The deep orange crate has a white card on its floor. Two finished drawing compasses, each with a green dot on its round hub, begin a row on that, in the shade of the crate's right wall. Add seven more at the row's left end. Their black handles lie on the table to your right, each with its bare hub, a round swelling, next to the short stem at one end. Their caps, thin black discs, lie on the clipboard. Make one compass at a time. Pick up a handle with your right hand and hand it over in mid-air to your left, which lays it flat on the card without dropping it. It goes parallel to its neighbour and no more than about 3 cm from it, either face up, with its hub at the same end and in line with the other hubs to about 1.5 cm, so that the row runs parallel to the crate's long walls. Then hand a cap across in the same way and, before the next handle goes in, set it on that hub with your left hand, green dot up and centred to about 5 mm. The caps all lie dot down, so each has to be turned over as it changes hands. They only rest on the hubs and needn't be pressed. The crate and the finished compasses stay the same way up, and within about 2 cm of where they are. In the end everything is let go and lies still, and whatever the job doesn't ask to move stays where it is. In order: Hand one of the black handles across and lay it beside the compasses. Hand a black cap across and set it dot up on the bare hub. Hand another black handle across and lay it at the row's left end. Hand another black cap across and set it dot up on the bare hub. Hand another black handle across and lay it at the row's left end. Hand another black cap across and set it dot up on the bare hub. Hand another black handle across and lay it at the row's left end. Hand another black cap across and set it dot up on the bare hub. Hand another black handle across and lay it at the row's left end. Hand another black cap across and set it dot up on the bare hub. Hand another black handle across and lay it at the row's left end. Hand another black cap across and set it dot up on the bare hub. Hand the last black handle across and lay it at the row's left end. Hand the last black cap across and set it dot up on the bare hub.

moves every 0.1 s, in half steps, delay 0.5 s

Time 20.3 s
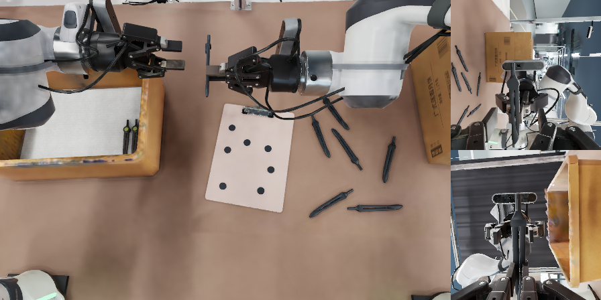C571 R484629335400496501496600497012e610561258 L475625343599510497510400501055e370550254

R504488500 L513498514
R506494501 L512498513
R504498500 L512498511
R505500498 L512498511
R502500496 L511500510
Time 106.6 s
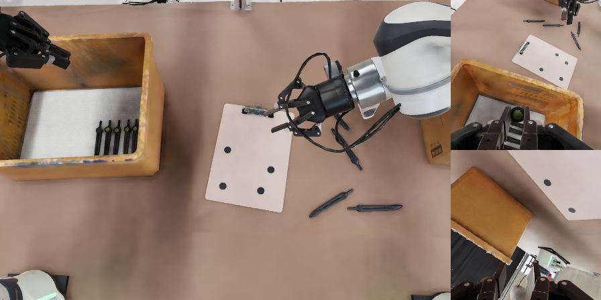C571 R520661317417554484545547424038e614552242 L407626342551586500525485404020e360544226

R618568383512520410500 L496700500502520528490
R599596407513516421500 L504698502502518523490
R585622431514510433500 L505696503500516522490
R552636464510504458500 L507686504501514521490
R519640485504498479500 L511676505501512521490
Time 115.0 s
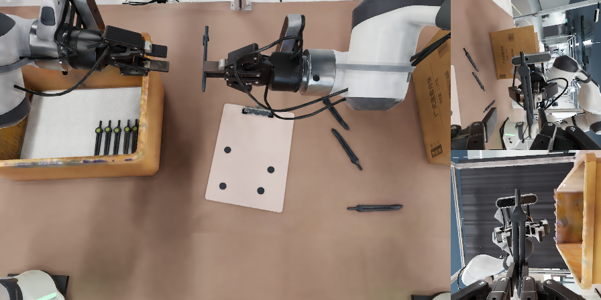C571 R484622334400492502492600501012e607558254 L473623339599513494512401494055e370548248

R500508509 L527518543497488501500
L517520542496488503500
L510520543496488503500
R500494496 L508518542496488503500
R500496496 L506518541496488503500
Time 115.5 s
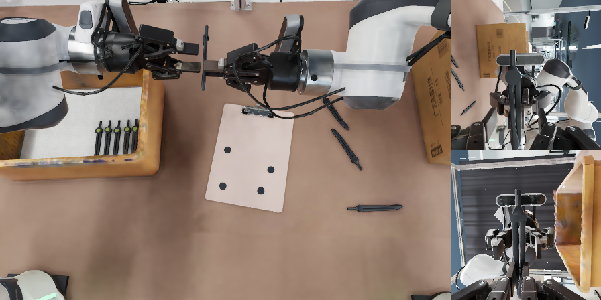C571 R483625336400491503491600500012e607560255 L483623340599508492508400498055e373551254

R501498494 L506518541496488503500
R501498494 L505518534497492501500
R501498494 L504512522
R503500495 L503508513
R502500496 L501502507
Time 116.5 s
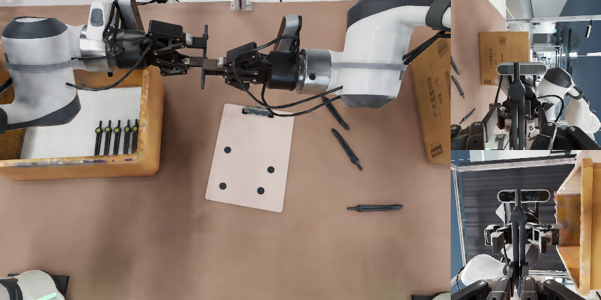C571 R483625337400491503491600500012e607561257 L486626345600508497508400501055e375553257

R502504496 L495498497
R502504496 L496498495
L497498496
L498498495
L498498495
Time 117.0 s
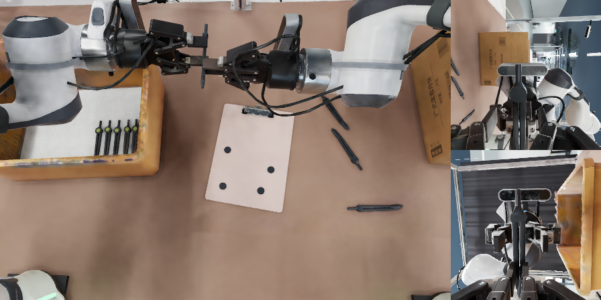C571 R483625336400491503491600500012e607560256 L486625346600508497508400500055e375553258

L498498495
L497498496
L497500496
L497502496
L497502496
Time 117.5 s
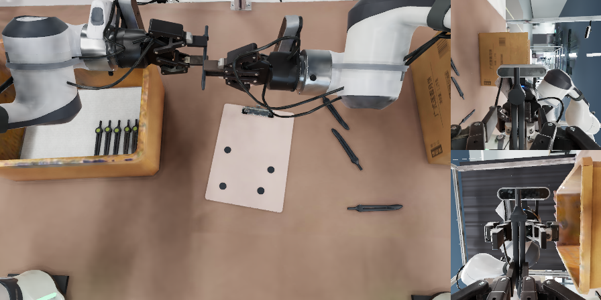C571 R483625336400491503491600500012e607560256 L486625346600508497508400500055e375553258

L497502496
hold
hold
hold
hold
L500500500502500501460
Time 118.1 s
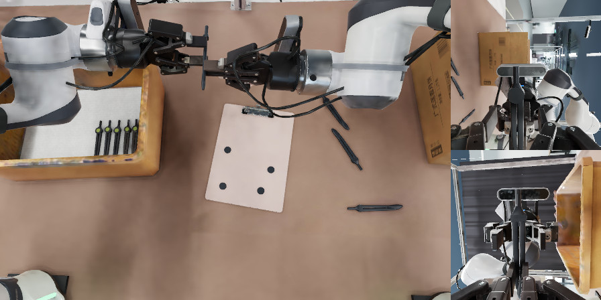C571 R483625336400491503491600500012e607560256 L485625345600508497508400500055e375553257

L500500500502500501460
L500502500502500501460
L500502500502500501460
L500502500500500500468
L500502500500500500478
L500500500500500500487
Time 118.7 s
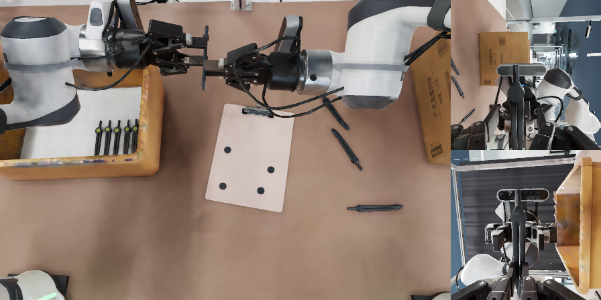C571 R483625336400491503491600500012e607560256 L485625345600508497508400500042e375553257

L500500500500500500488
L500500500500500500488
hold
R500502500500500500526
R499502502500500500526
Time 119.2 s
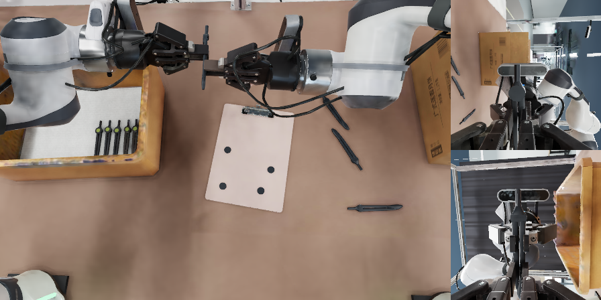C571 R483625336400491503491600500012e607560256 L485625345600509497509400500013e375553257

R499502502500500500526
R500502500500500500517
R514502498500498500508 L479498501
R530504498 L457496501501500503490
R542514492496496491509 L428494497501500512490
R551522483493492483509 L406494490501502521490
R550532472488486471508 L373488480498502535490
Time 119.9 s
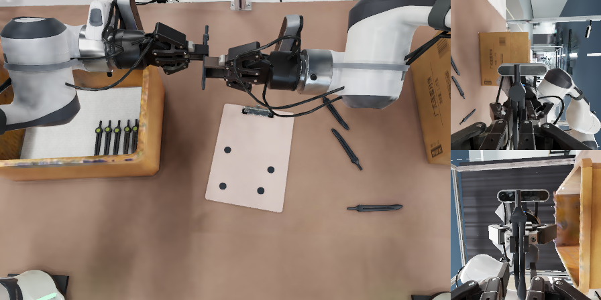C571 R484625336400491503491600500038e607560256 L485625345600509497509400500013e374552256

R546542467484484461500 L350486473494502546490
R544556462481480450500 L329484469496498556490
R541566458478478442500 L317482467495496563490
R541574458474478437500 L312484463496494565490
R540578462472480436500 L310486464495494567490
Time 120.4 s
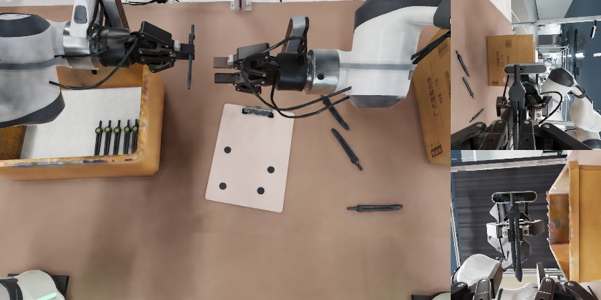C571 R489630336400499500499600496047e608559255 L473626346598517497517402498013e371550251

R536580464470484435500 L312488465496492565490
R533582465467488436500 L313490466496492565490
R534582464463496436500 L314496464494494564490
R537582463461502435500 L314504464493494566490
R540584462461512435500 L322532466493494566490
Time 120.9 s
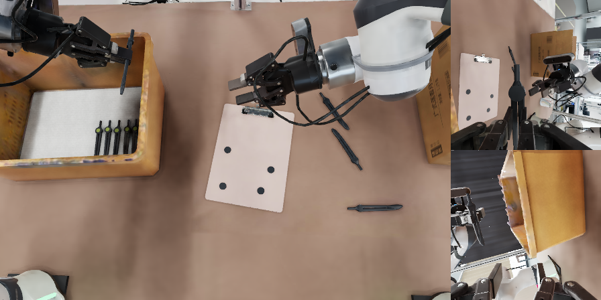C571 R499645327409538482541590482047e609556251 L435623341582558497558418497013e363545232

R541586458462518434500 L329558469495494567490
R543586455464526434500 L363604473494496560490
R549590448465532433500 L395638478494496555490
R550600445469534433500 L437668488498494544490
R553610444473536435500 L467684494498496535490
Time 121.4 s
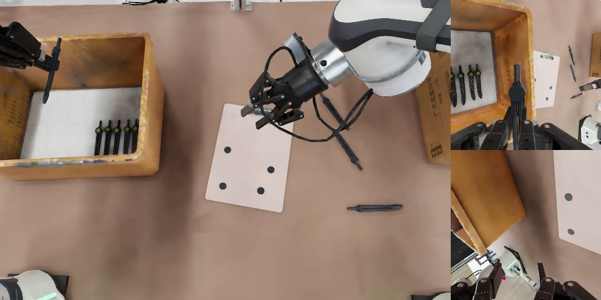C571 R508660319432566468573558464047e606556250 L399625336549587500587451498013e360544219

R543626455480528447500 L487692500499496529490
R532642467485522459500 L495694504498496526490
R519644480490512475500 L498694508497496523490
R509640491494506486500 L502694510497496523490
R504622497495500493500 L503682513496496521490
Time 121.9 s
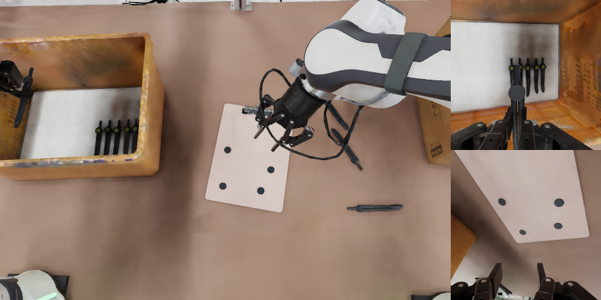C571 R516674310455582464579518441047e603557250 L383647333522598500598478499013e361544220

R498602499 L504672513498496517490
R493580501 L506646514498496513490
R487566503499494502500 L506626514498496508490
R484550501500494504500 L506598514498496504490
R483540498500494504500 L504578518
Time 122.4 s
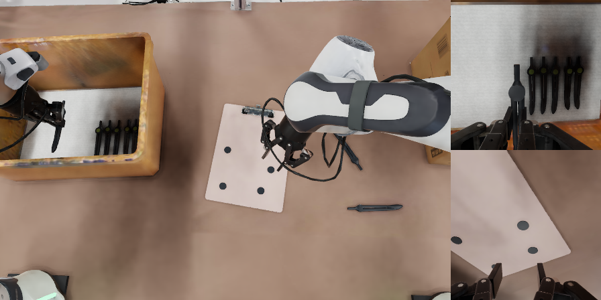C571 R522699306467587464573500432047e597563255 L382686331505600500600495500013e363546239

R483532498499494506500 L502554519
R484526496499494506500 L502540519
R484524496497494505500 L504528518
R482522495497494505500 L505524516
R482520495497494505500 L503520515
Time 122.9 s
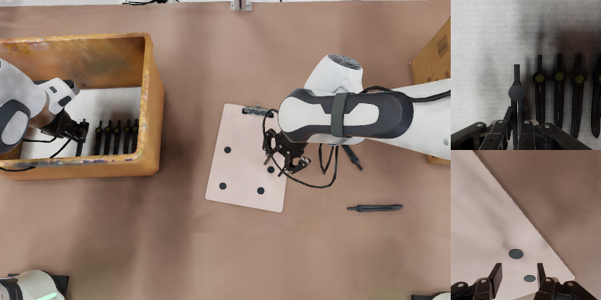C571 R523708306468588464573498431047e594567259 L383705330501600499600499500013e363551256

R482518495499494506500 L503518515
R482516495499494506500 L502514514
R482514495498494508500 L502512514
R482514495496494507500 L502510514
R484514496496494507500 L502510514
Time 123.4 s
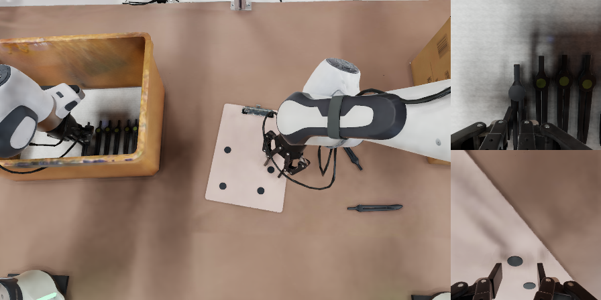C571 R523710306468588464573498432047e594569260 L383710331502600499600498500013e363553261

R486512497497496505500 L503510513
R489508499 L502508510
R496502500 L502506505
hold
hold
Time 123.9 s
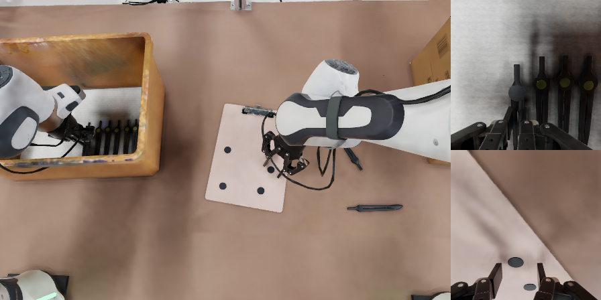C571 R522711306468588464574499433047e593570261 L383710332501600500600499501013e364554262

R503496499
R502496496 L499496497
R500496496 L499496497
R500496496 L499496497
R502498496 L499496497
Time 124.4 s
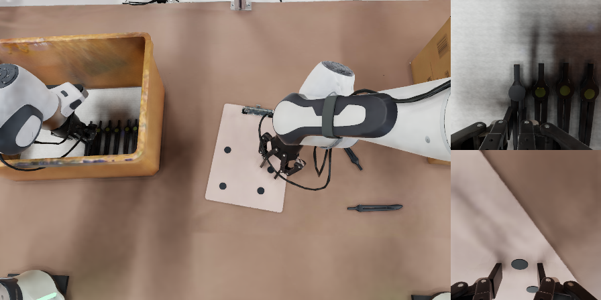C571 R521713306467587463575500433047e593571262 L383712333501600499600499502013e364555264

R502498496 L499496497
R502498496 L499496497
R502498496 L499496497
R504498497 L499496497
L499496497
L499496497
L499498497
L498500495
L498500495
L498500495
L498500495
hold
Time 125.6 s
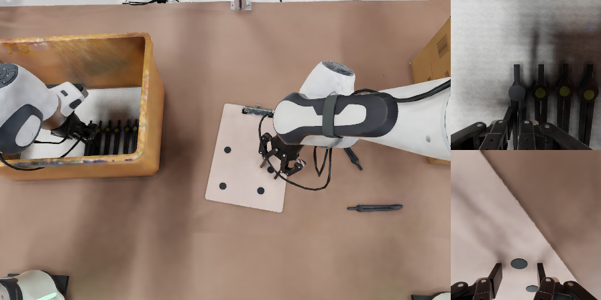C571 R520712306467587462575500434047e593571262 L383711333501600500600499502013e364555264

hold
hold
hold
hold
R501500498500500500460 L500500500500500500514
R501504498500500500460 L500500500500500500509
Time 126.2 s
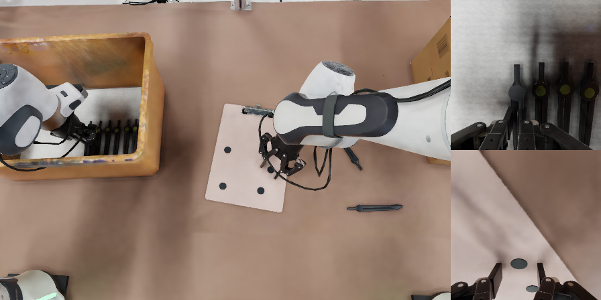C571 R521712306467587462575500434047e593571262 L383711333501600499600500502013e364555263

R501504498500500500460 L500500500500500500508
R501504498500500500465
R501506498500500500474
R502506496500500500480
R501484498500500500480 L500480500
R501462498500500500480 L500458500
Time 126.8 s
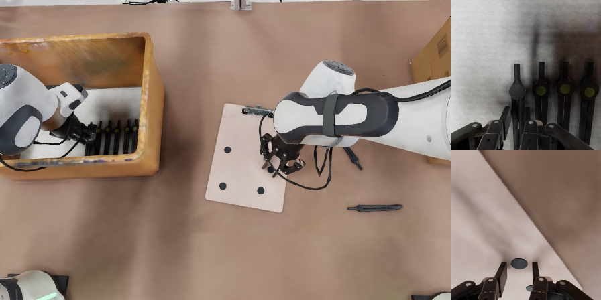C571 R520712306467587463575500433023e593571262 L383711333500600500600500502021e364555263

R498416499499500502490 L500424500
R498374504500500504490 L503396499
R491334513502502514490 L504358497
R486314518503504524490 L502330496500502496500
R473308527502508544490 L501310494501506489535
R463312533503508560490 L502302496502510483535
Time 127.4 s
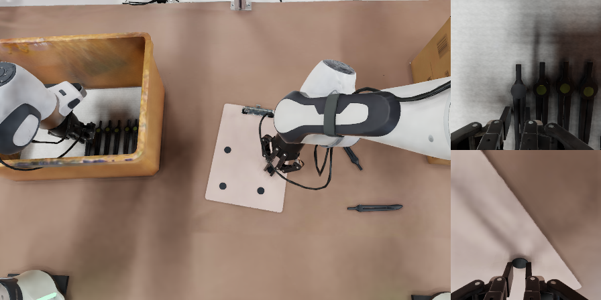C571 R520709306466586462575500434020e595568260 L383708333499600499600501502021e364553258

R454338542502510575490 L501300498501514476532
R448362550501512581490 L500304500501516471522
R442386556501510586490 L507306504502518465513
R437400562502508589490 L516310508504520462500
R430406567503504591490 L549320514505528451500
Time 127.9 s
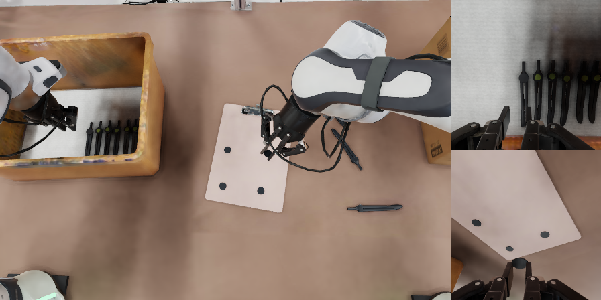C571 R515676311448578464571515431020e603559252 L382679333501600499600499501033e363546238

R425408576502502593490 L580330518508532441500
R420410587505500597490 L628366527512538432500
R418412595506498598490 L661398532516542425500
R422422595506498593490 L684444535519542422500
R428430593506498586490 L694476538522540421500
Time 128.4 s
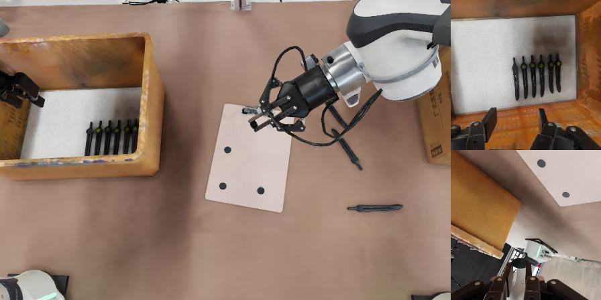C571 R504648319411533468545551426020e610559255 L384638331523597500597477490056e361544216

R439444584503500573490 L694500543526534423500
R448452575501500564490 L691516548528528427500
R462468561501502547490 L687524551532522429500
R474478552501502534490 L685526551534518430500
R485490539501502521490 L684528553536512429500
